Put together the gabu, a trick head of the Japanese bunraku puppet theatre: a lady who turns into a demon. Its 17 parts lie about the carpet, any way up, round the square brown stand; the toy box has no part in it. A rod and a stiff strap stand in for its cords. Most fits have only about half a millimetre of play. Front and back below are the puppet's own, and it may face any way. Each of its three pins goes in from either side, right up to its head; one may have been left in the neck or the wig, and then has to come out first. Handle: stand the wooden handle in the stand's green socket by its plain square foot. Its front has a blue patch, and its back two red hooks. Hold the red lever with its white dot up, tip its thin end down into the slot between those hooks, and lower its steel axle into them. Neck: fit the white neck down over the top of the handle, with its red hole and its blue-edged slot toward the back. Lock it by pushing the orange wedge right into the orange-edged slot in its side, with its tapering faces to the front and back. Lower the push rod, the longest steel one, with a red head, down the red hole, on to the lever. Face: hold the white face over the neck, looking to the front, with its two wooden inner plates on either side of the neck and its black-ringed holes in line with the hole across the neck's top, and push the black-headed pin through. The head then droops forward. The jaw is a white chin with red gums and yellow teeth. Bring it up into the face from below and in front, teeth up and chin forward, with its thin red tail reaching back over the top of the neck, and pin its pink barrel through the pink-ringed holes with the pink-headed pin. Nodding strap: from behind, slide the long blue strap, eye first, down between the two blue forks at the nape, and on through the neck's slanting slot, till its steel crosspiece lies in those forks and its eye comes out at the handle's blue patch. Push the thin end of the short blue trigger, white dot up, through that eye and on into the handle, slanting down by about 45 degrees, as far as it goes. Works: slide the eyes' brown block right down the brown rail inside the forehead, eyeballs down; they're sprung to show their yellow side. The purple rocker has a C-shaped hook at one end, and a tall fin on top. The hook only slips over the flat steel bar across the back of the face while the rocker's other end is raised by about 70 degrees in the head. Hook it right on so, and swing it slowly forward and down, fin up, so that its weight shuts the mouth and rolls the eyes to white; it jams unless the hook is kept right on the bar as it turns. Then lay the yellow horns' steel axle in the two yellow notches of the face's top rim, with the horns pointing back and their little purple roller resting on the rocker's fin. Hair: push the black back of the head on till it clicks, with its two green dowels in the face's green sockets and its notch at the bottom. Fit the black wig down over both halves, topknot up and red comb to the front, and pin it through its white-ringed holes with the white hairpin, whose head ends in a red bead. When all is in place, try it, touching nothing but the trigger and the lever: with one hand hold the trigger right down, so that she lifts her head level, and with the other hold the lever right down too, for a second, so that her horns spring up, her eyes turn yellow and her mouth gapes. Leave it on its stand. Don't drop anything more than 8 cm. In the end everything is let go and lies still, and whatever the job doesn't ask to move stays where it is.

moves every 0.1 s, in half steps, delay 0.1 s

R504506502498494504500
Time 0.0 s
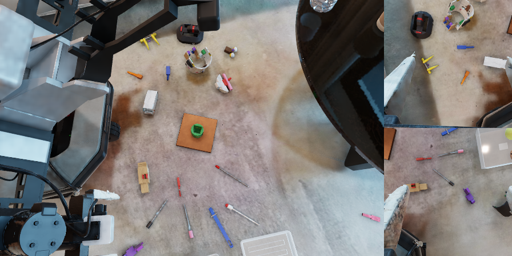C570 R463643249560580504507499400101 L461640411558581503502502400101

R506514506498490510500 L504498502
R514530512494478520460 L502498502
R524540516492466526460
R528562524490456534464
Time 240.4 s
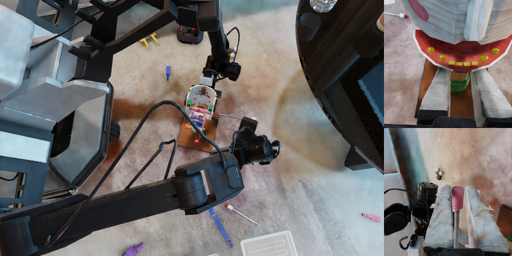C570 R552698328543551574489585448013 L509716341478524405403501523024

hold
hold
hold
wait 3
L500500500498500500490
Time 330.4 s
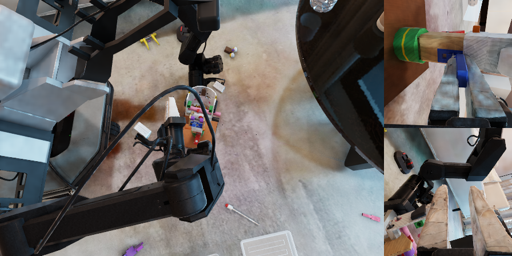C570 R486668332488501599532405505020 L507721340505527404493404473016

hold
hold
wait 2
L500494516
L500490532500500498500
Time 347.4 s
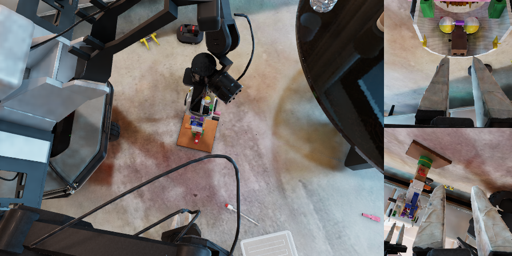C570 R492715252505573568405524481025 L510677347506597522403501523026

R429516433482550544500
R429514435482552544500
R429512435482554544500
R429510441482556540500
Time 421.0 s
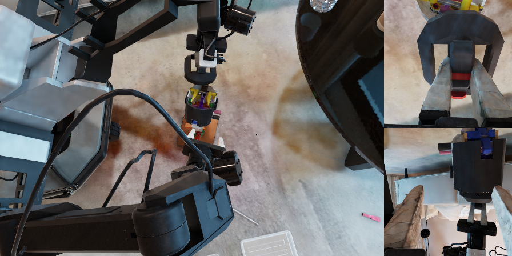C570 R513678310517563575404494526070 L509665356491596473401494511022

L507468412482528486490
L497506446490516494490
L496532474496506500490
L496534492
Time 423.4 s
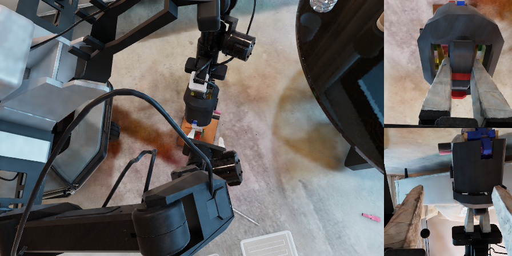C570 R513678309517563575404494526070 L508671341492594468403500524022

hold
L500502502
L502502502
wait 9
L500498500
hold
hold
hold
L502500498
hold
hold
hold
hold
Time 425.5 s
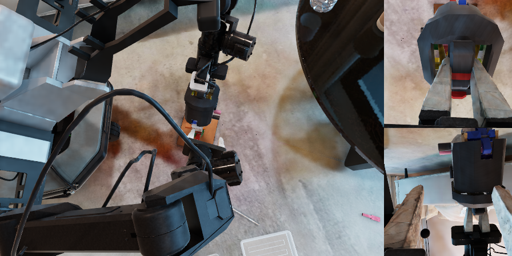C570 R513678309517563575404494526070 L509671341492594468403500524022

L500502500
L502506498
L500508496
L500510496
L498512496
L496514498
L498514498
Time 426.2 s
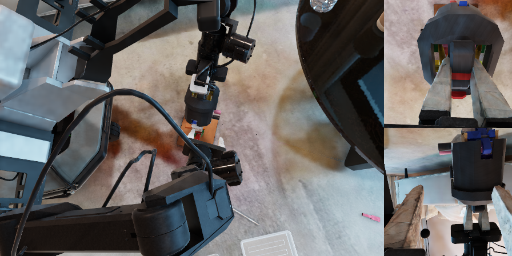C570 R513678309517563575404494526070 L509673340493594468403501523022

L498514498
L498510498
L500504500
hold
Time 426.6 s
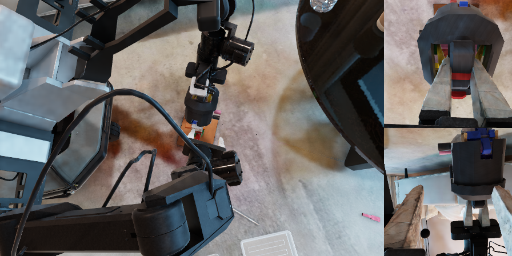C570 R513678309517563575404494526070 L508674340493594468403500523022

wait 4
L500500500500500500514
L500500500500500500507
hold
hold
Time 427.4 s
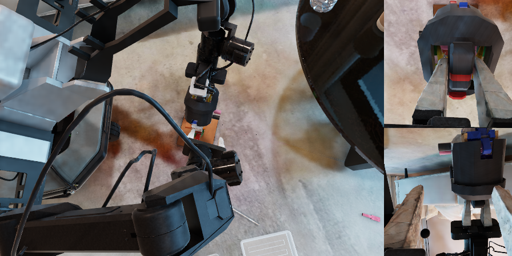C570 R513678309517564575404494526070 L508674340493594468403500523029

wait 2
L502484504
L504468510500498500500
L504456514
L504452512
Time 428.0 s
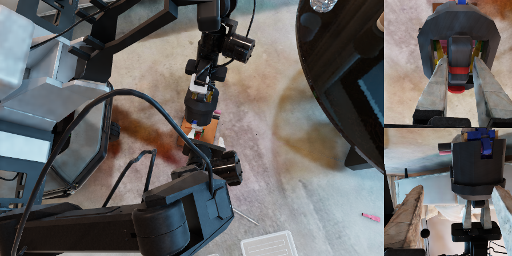C570 R513678309517563575404494526070 L509670342492594468403500523029

L502470506
L502488500
L500496498
hold
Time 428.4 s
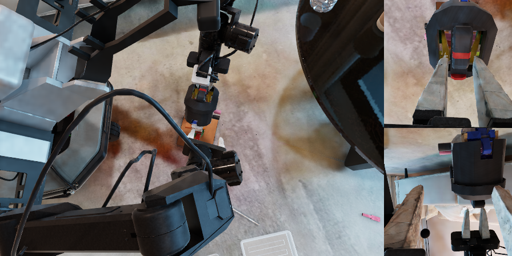C570 R513678309517563575404494526070 L510666343493594467403501523029

hold
hold
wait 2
R500510494494496496500
R502524488488490492500
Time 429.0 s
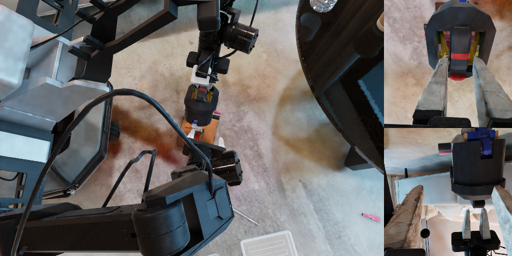C570 R513679309516564575404495526070 L509666343493594467403501523029

R508546476476482486460
R510562466468474484460
R513578454462466482473
R521586444458460478491
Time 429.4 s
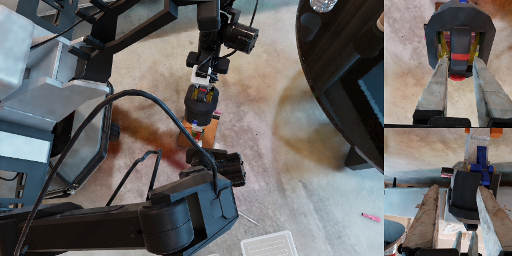C570 R515689303513577563401511506031 L509666343493594467403501523029

R525588436456456480500
R525584434456456484500
R529578430458454484500
R531574428460452486500
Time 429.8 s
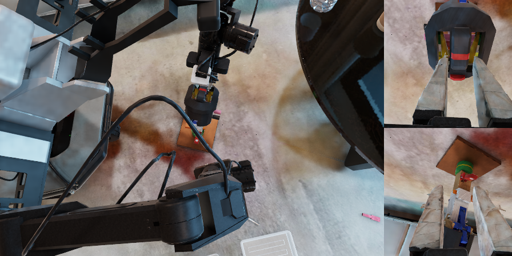C570 R520706289508592538408522467028 L509666342493594467403501523029

R533568426460452488500
R535562426460450490500
R537556426460450492500
R541554426460450492500
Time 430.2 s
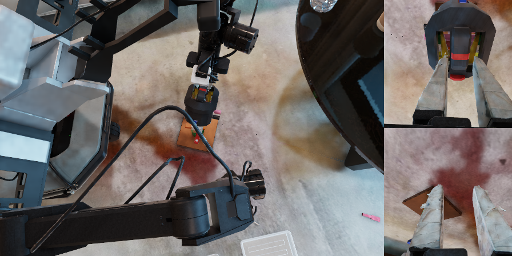C570 R527718274506599512430513430028 L509666342493594467403501523029

R539556436468458492500
R535560448474466494500
R518558470486482498500
R506556492
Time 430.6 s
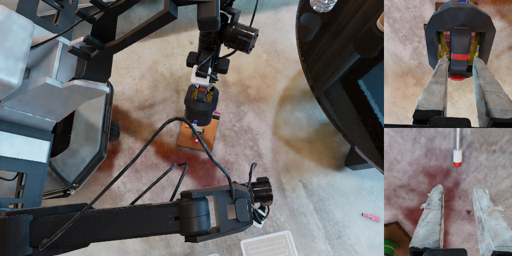C570 R534727264510599496448501414028 L509666342493594467403501523029

R500540500
R498528502
R498516500
R500508498
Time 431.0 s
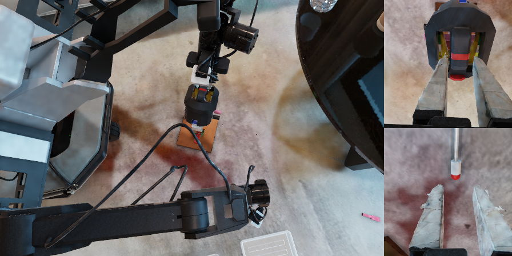C570 R534735263509599495449500414028 L509666342493594467403501523029

R502504498
hold
hold
R496502502
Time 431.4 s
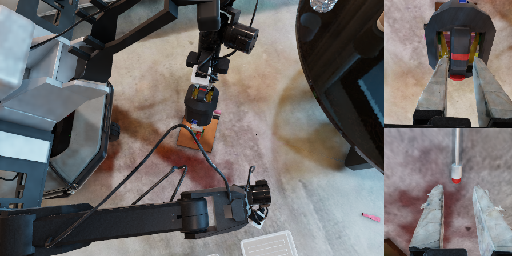C570 R535735263510599494449500414028 L509666342493594467403501523029

R496502502
R496502502
R496502500
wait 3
R502512500502500502500
R502524498504500504500
R500540496
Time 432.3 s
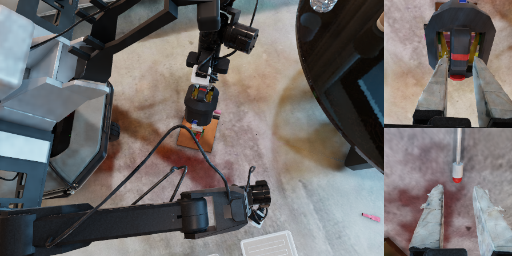C570 R535737264508600497450501414028 L509666342493594467403501523029

R500548494500500504500
R500540498
R502528498
R504514498
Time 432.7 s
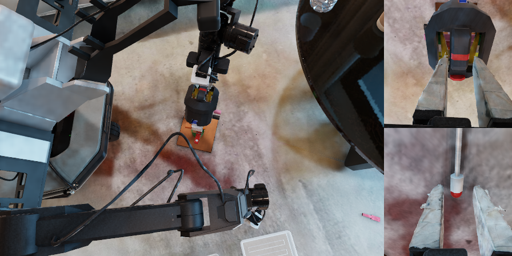C570 R534745263505600496450500414028 L509666342493594467403501523029

R506506498
R506502498500500498472
R502500500500500500472
R498500500500500500487
